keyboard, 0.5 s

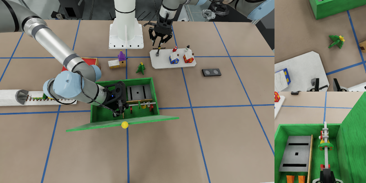R -31 579 184, 52 85 6, 11 0 -99, 17. L 146 550 575, -10 99 -8, -97 -8 23, 32. Camera 707, 4 91 42, 100 -5 0

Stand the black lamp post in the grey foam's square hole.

R> x16 L> d11 r1 w13 i2 q6 l1
